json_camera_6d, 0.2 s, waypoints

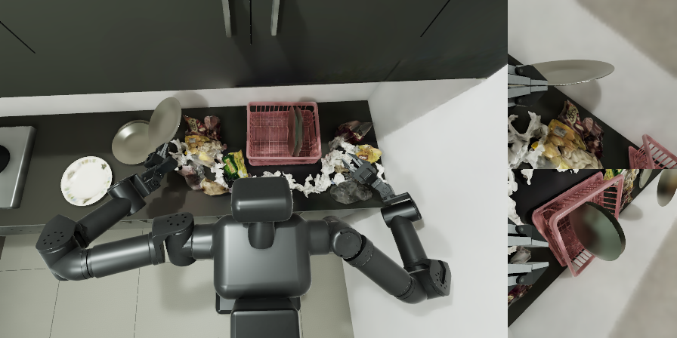R 403 -46 1091, -51 -65 57, 64 -73 -26, 22. L -387 -95 1090, 6 -78 63, 60 53 60, 2. Camera 1238, 0 -30 -95
{"right": {"position": [0.403, -0.046, 1.091], "rotation": [-0.580, -0.230, -0.782, 0.637, -0.726, -0.259], "gripper": 0.022}, "left": {"position": [-0.387, -0.095, 1.090], "rotation": [0.797, -0.338, -0.500, 0.600, 0.533, 0.597], "gripper": 0.002}}

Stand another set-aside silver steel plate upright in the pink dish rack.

{"right": {"position": [0.403, -0.046, 1.091], "rotation": [-0.580, -0.232, -0.780, 0.638, -0.725, -0.259], "gripper": 0.022}, "left": {"position": [-0.274, -0.134, 1.044], "rotation": [0.524, -0.453, -0.722, 0.804, 0.543, 0.242], "gripper": 0.000}}
